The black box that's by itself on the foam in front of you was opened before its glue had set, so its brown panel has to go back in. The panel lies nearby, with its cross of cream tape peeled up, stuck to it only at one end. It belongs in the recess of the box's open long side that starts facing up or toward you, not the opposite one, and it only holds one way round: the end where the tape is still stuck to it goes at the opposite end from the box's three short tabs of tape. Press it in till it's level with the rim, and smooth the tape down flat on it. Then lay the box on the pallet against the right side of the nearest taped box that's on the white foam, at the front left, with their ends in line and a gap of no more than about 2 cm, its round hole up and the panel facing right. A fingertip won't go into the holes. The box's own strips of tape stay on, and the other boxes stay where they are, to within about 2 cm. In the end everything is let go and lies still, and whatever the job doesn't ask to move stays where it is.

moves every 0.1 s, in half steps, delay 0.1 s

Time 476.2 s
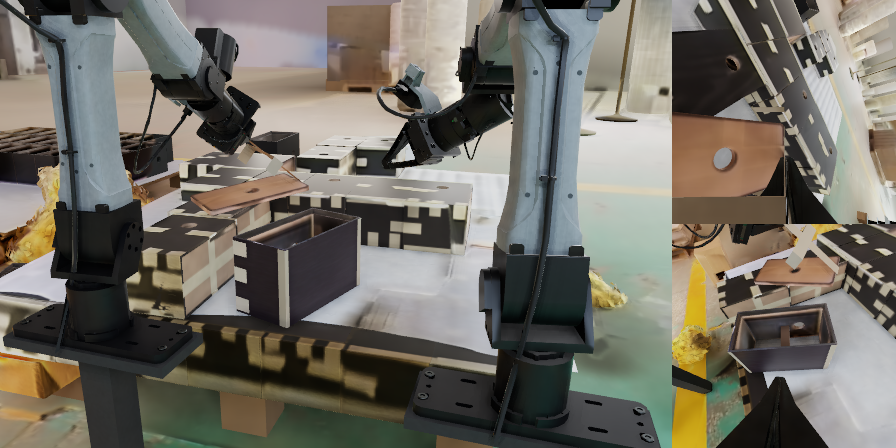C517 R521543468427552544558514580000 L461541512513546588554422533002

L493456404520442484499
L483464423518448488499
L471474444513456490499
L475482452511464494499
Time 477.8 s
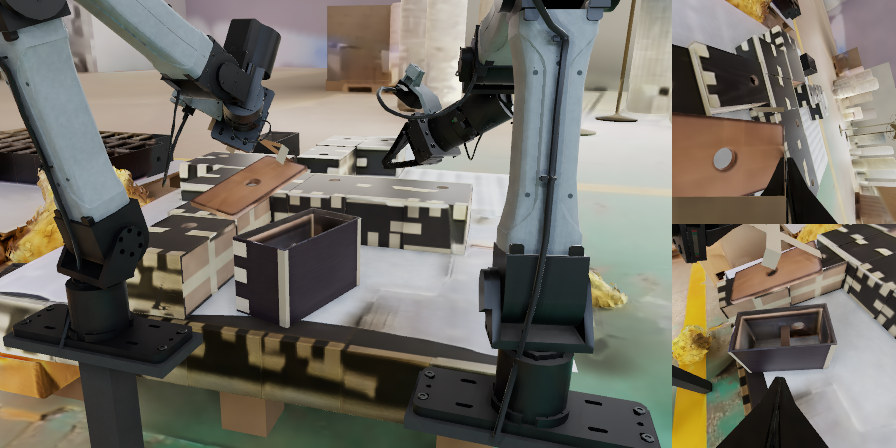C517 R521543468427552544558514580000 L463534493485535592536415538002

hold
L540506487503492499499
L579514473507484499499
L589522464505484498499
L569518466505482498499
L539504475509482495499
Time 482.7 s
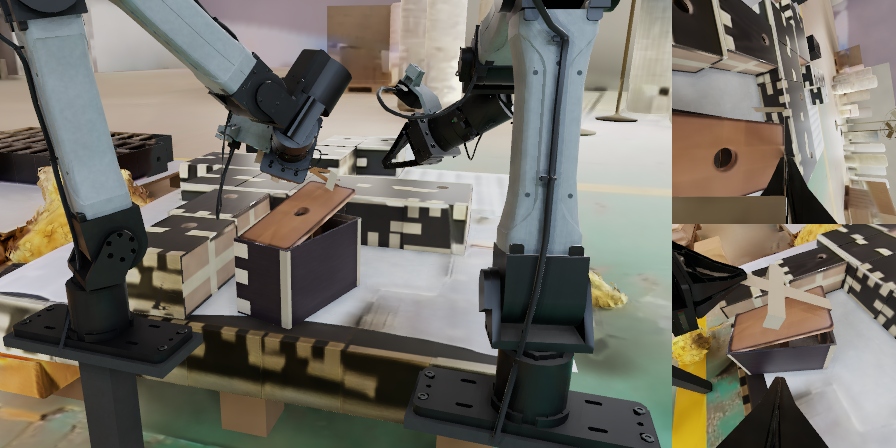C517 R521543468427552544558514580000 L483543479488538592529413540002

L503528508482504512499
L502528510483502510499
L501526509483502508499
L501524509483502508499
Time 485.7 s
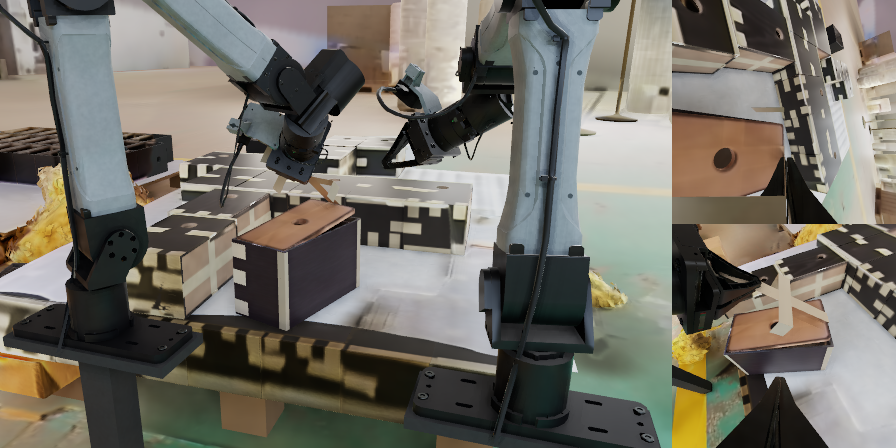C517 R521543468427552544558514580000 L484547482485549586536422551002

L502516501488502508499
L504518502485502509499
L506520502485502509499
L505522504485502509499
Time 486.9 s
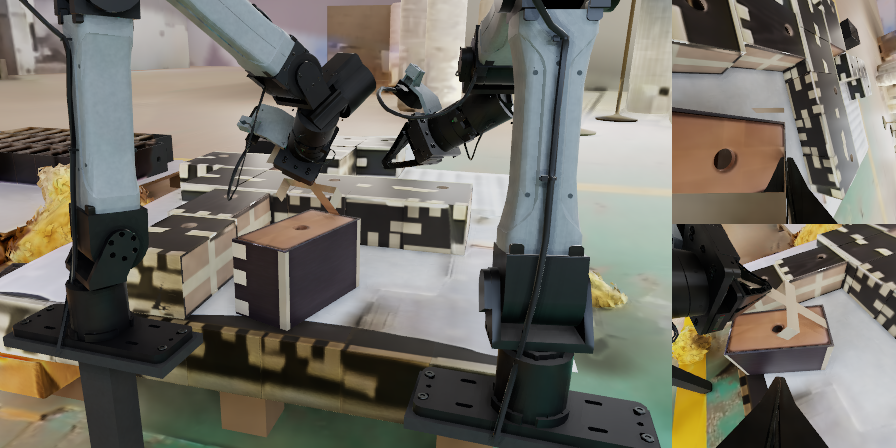C517 R521543468427552544558514580000 L486549485481555581540429558002

L502510496496504505499
L503508499497504503499
L503508499497504503499
L501508498496504505499
L502510496496504505499
L503508499497504503499
L503508499497504503499
L502508496497504503499
L502508496
L502508496
L502508496
L496516490506502496499
L492524483515502489499
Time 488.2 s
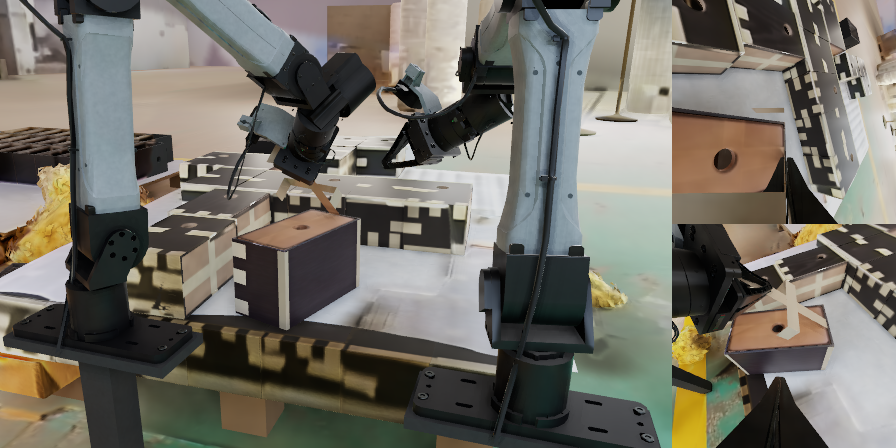C517 R521543468427552544558514580000 L486550485481555582540428557002

L484538471526502480499
L480546465533500477499
L480546465528498479499
L484540471522498483498
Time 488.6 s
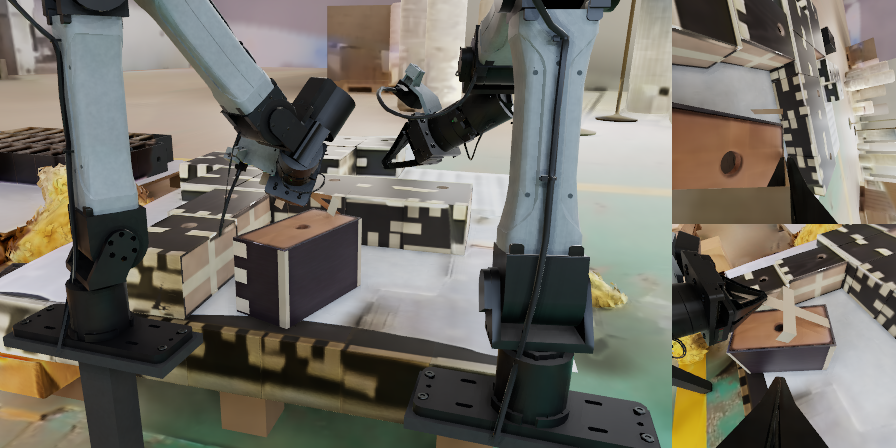C517 R521543468427552544558514580000 L483555483488541591531415542002

L490526478513498490498
L492516483
L495508487
L497508488
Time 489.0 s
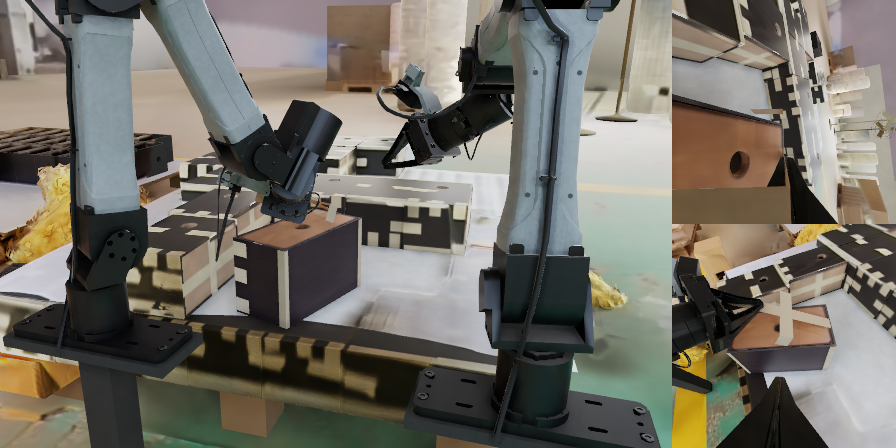C517 R521543468427552544558514580000 L482558481490533594526410535002

L497508488
L497508488
L497506488
L496506490
L496506490
L497506488
L496506490
L498504490
L499502493
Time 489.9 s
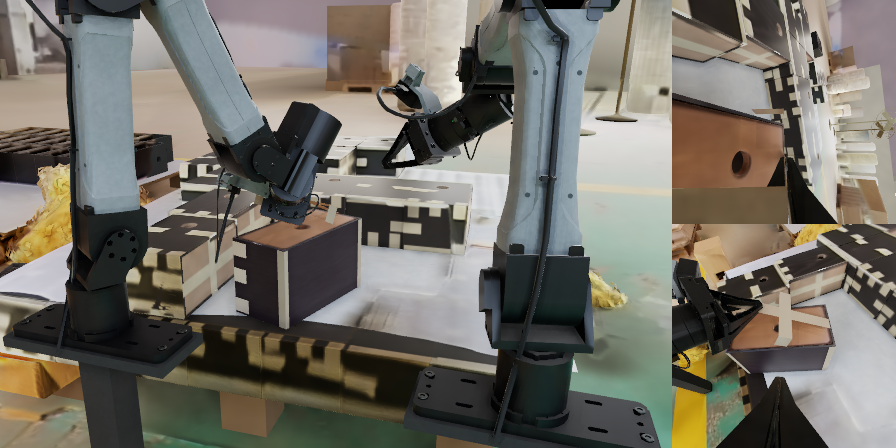C517 R521543468427552544558514580000 L482559481490534594526410535002

L499502493
L499502493
L499502493
L499502493
L499502493
L499502493
L499502493
L499502493
L499502493
L498502495
L499502497500500500540
L500500500500500500540
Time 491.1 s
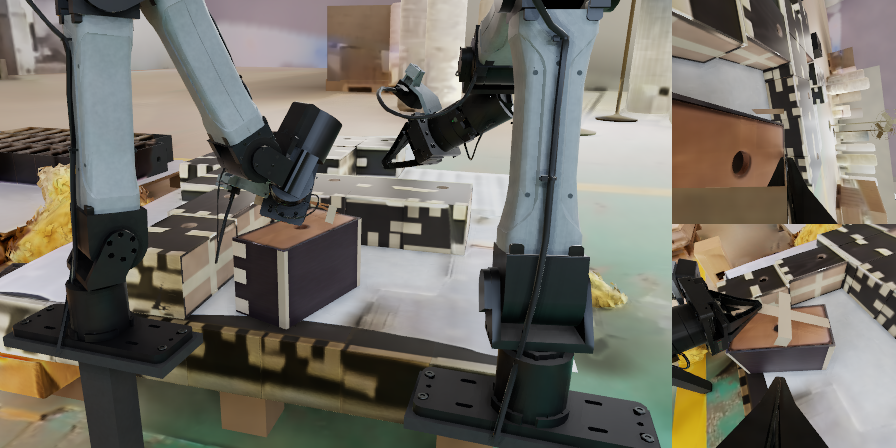C517 R521543468427552544558514580000 L482559480490534594526410535010

L531486483503500497540
L563462468508498491525
L571440476495500487514
L564416499484500480500
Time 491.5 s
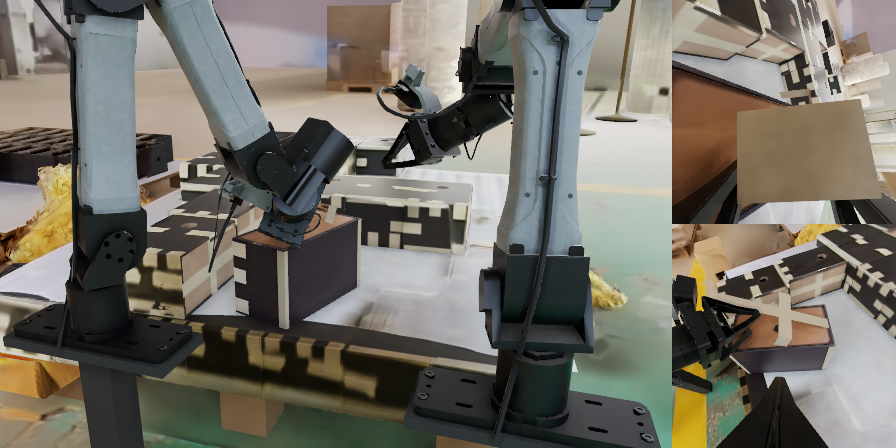C517 R521543468427552544558514580000 L485566473490542590539418542063

L553390529476500470500
L554376542468504463500
L545390547461506464500
L540406545458510467500
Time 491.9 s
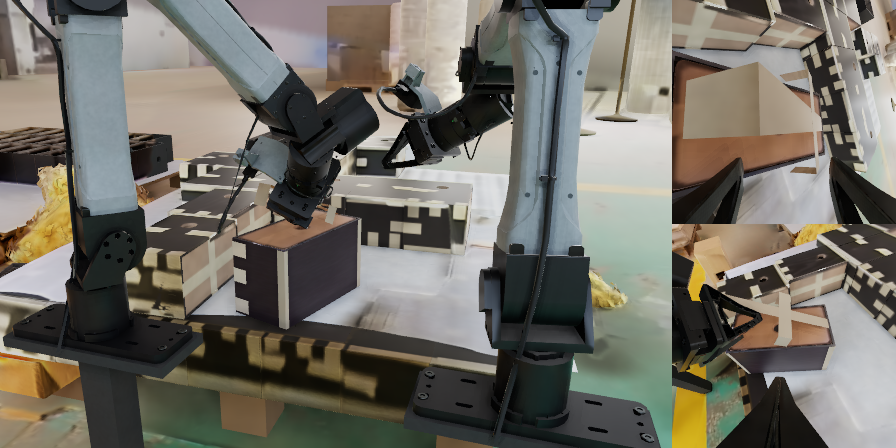C517 R521543468427552544558514580000 L488560472489563577545434560064

L537420540455514472500
L536428539454518476500
L529440540452520480500
L521446543451520482500
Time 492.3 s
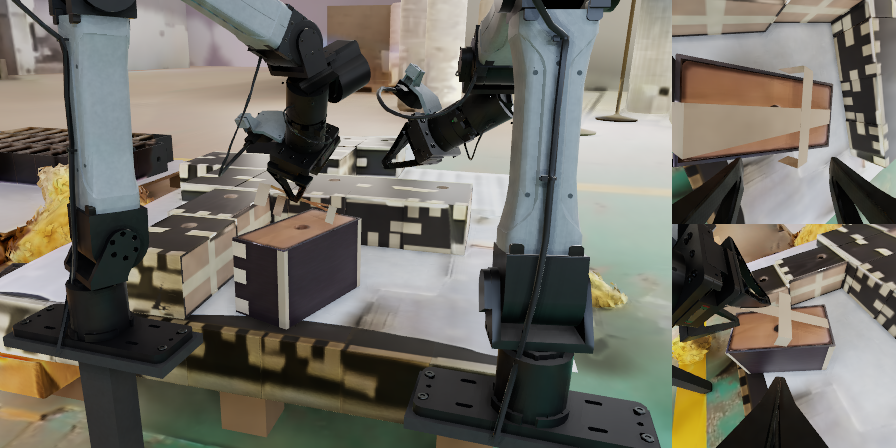C517 R521543468427552544558514580000 L488554475493585552545456578064

L515448547452522484500
L513448551453522482500
L508458549458522482500
L504466547461520484500
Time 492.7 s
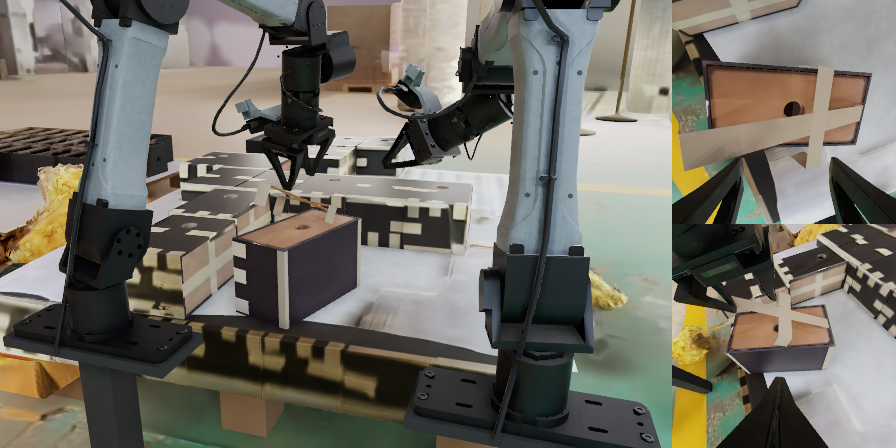C517 R521543468427552544558514580000 L486552478495598517551488585064

L507478535481516483500
L512486529501510483500
L507486518513504486500
L500494515514500488500
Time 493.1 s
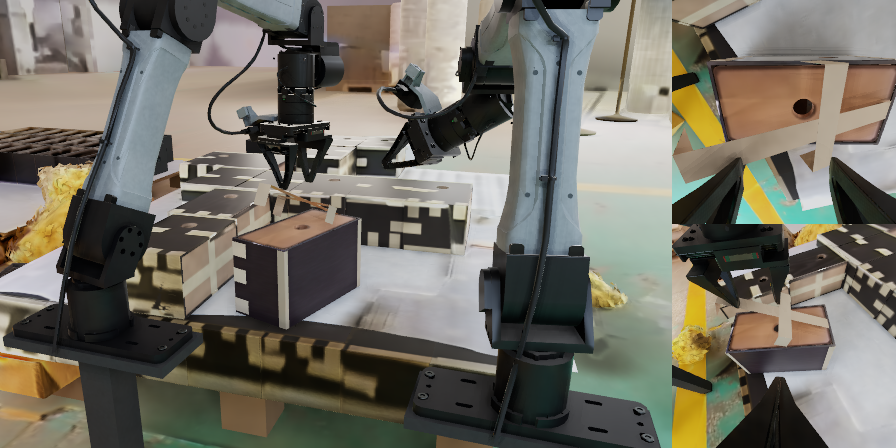C517 R521543468427552544558514580000 L485554480499600498558503582064

L492504509514498493500
L487518505511496494500
L487522505509496495500
L487520505508496497500
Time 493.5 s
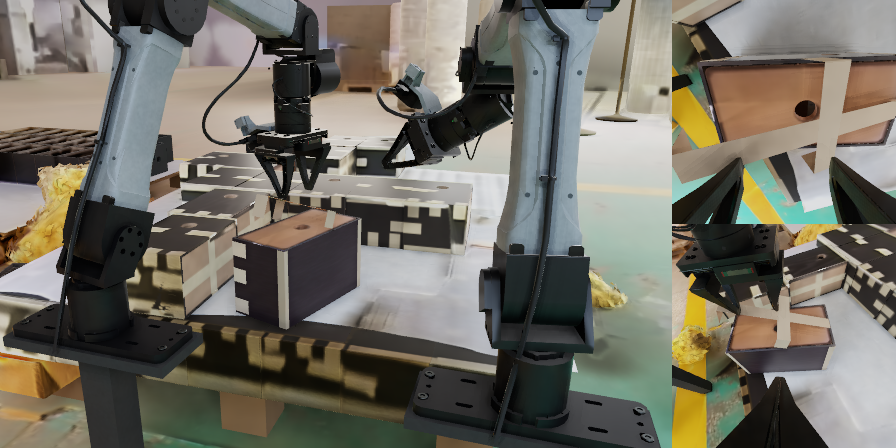C517 R521543468427552544558514580000 L485558478501600501559499581064

L488514508508494497500
L488512508508494497500
L488512508508494497500
L487512505508494497500
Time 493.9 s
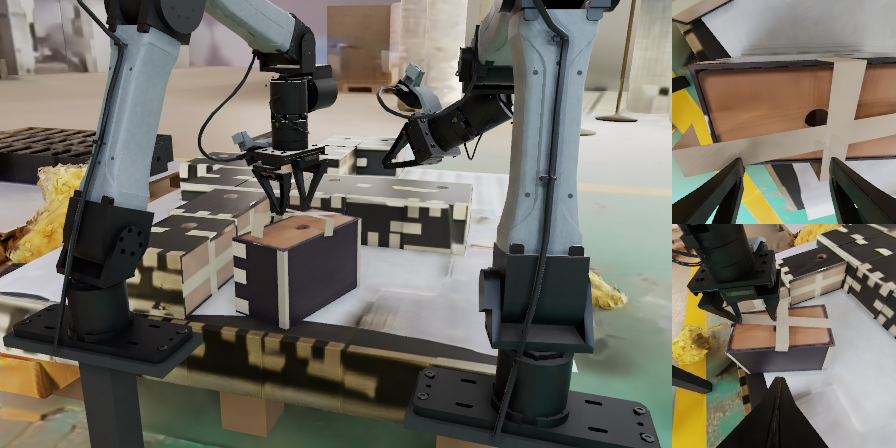C517 R521543468427552544558514580000 L484564477501600501559499581064

L487512505508494497500
L487510505508494497500
L487510505505494498500
L485510505505494498500
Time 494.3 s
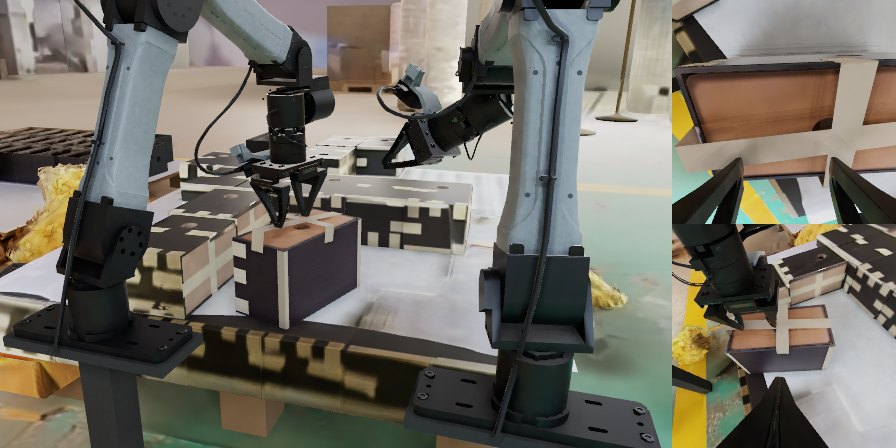C517 R521543468427552544558514580000 L483569476502600503559496580064

L485510505504494500500
L485512505504494500500
L487510505505494498500
L486510507505494498500
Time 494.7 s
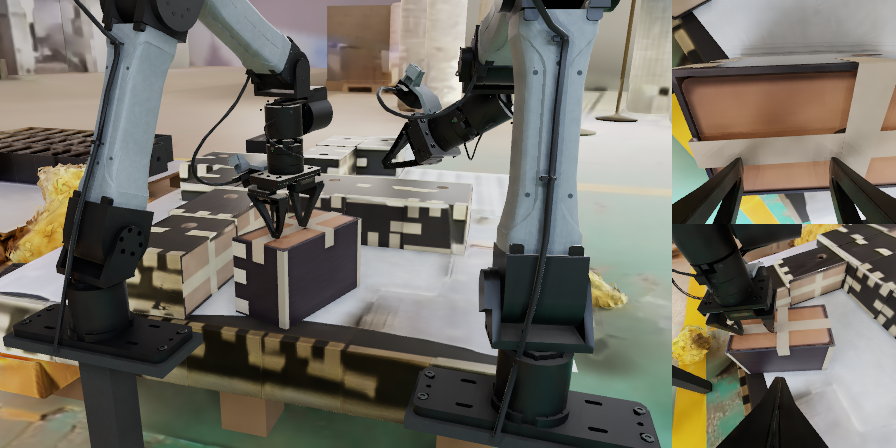C517 R521543468427552544558514580000 L482573475502600502559497580064

L485510505505494498500
L483520504503494499500
L482514501502494501500
L482510501498494504500
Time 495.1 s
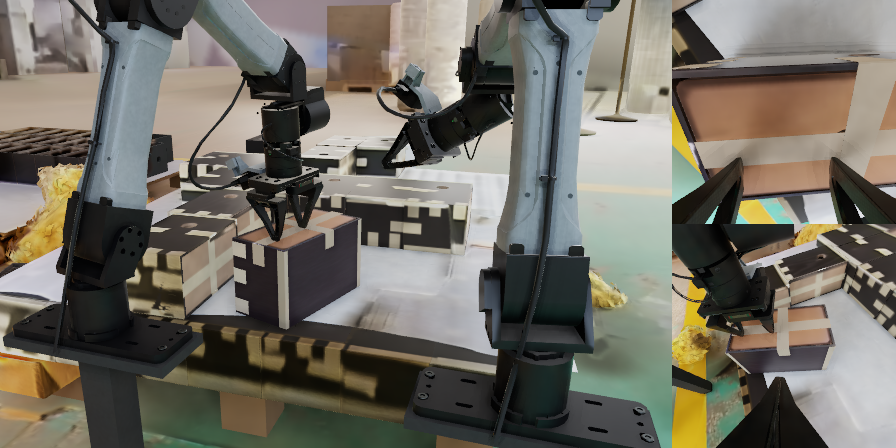C517 R521543468427552544558514580000 L482573474504600505559493580064

L482510501497494503500
L483510504498494504500
L483510504498494504500
L483510504498494504500
L486510503498494504500
L486510503498494504500
L484510502498494504500
L486510503498494504500
L484510502498494504500
L486510503498494504500
L486510503498494504500
L486510503498494504500
L484510502498494504500
R489542500504500500540 L490474502497496501500
R480582500511500500540 L497438503498500499500
R468624489504502502540 L488446543490500483500
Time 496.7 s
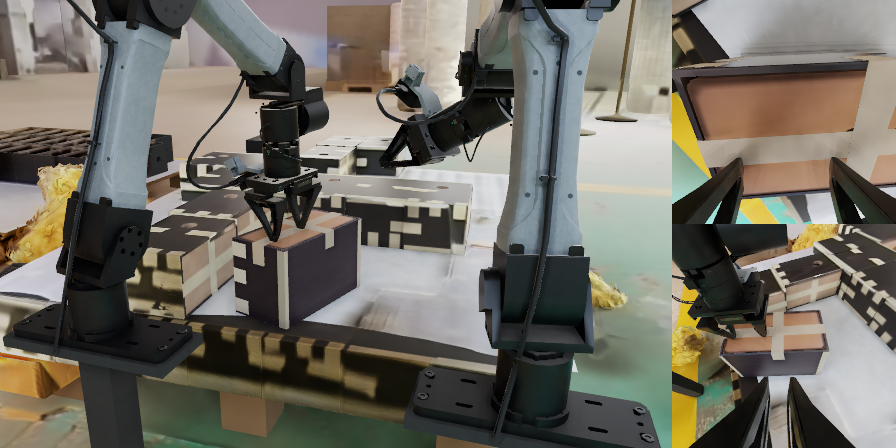C517 R520544470427549548558507581028 L480573471502600500560499580064

R465644481497502503540 L491452609494496463500
R467642482495504502540 L474478632485496454500
R470638483497506503523 L471490625479500452500
R469638485497506503507 L480494624483502447500
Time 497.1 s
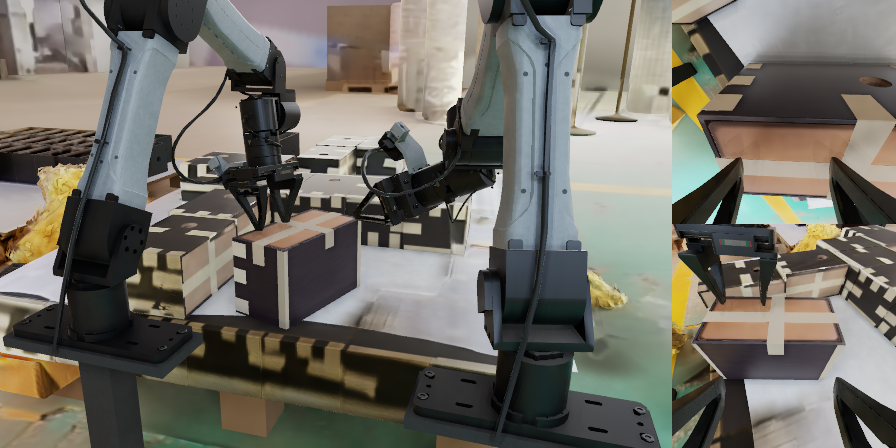C517 R515564470426543552557499582086 L474572480513598483556507582064

R470642483497506503500 L484492626486502446500
R481600483491506501500 L493518610504500460500
R493558482487504501500 L499546589519500475500
R499516493494504500500 L511548561524500490500
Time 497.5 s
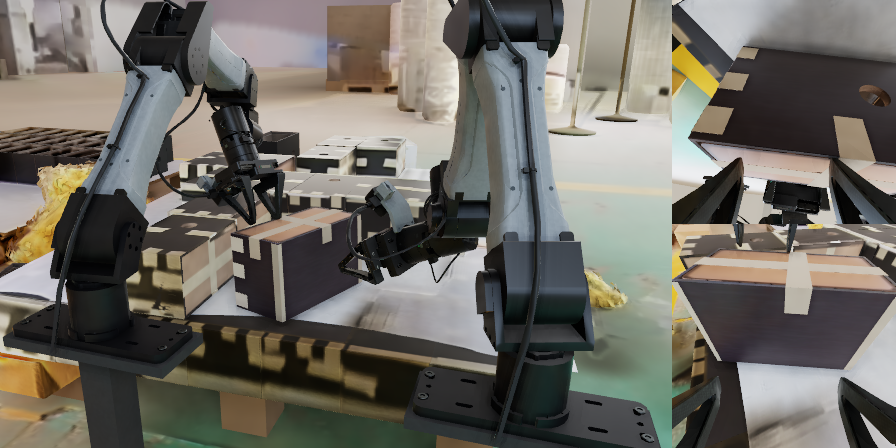C517 R510583469426541554558499581090 L470573490536586464557510582064

R499506497 L520548541518500499500
R500500500500500500500 L500500500500500500500
L500500500500500500500
L495498513
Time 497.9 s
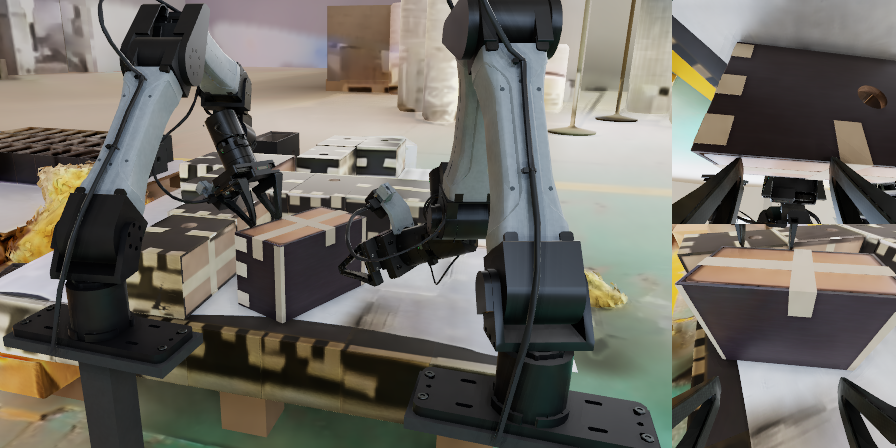C517 R510583468427541554559499581090 L471573490541584464557507582064

L495498513
L495498513
L495498513
L495498513
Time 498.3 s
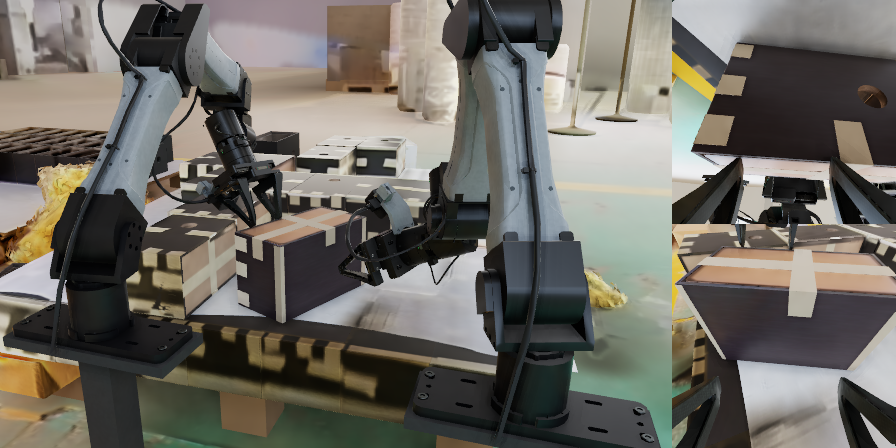C517 R510583468427541554559499581090 L471573490541584464558506581064

L495498513
L495498513
R499502502500504500500 L491486516
R498504504500506500500 L488476519
R497508503496510500500 L499474549518506510500
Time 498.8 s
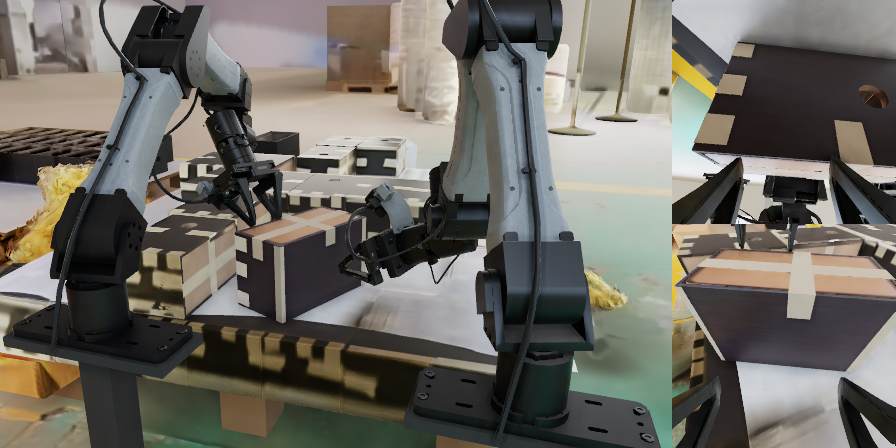C517 R510582469427540555559498581090 L471573490541583463558508581064

R497514501494512500500 L507474586532512516500
R497518501492512499500 L512488596539516521500
R499518502492514499500 L514502584536516522500
R501518503494514500500 L509516551523510516500
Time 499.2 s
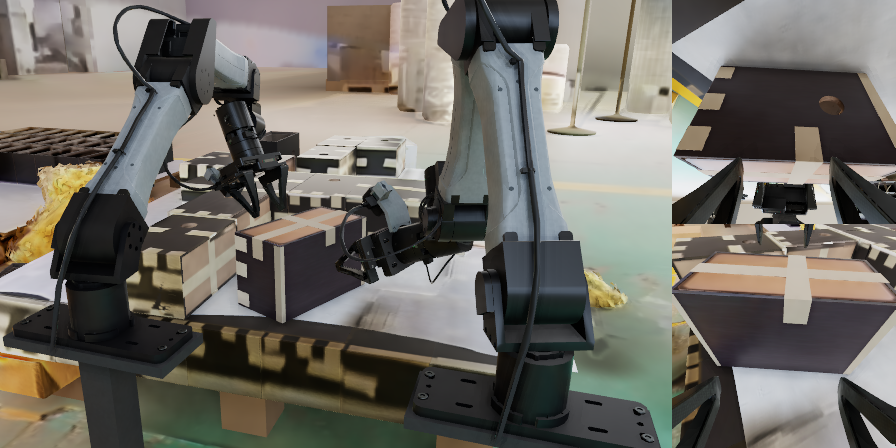C517 R509582470429540557562498578090 L472572501533589470562503578064

R501518503494514500500 L500520530516504509500
R502518501492512499500 L497516523513502505500
R503516499494508500500 L502514512509500504500
R503512499496506500500 L505508504507500503500
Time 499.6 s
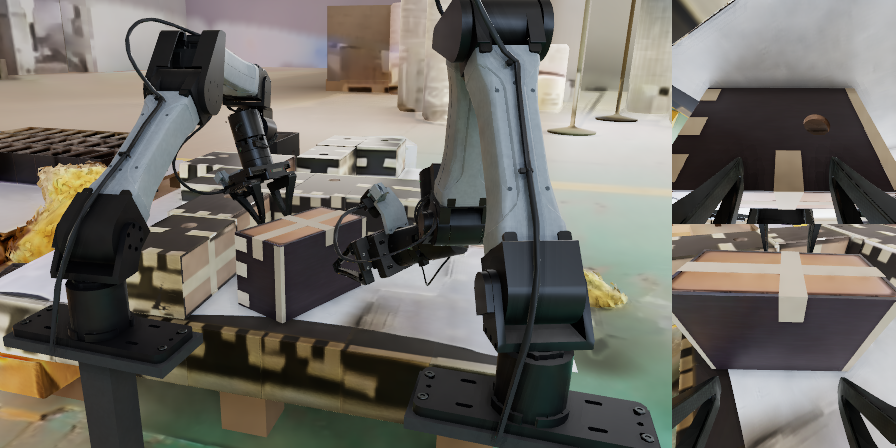C517 R509583471431541560566499576090 L473578504528592473565502576064

R503512497496504500500 L508498501508500501500
R502510496496504500500 L508486506510500502500
R502510496 L506476511511498500500
R502508496 L504470517513498501500
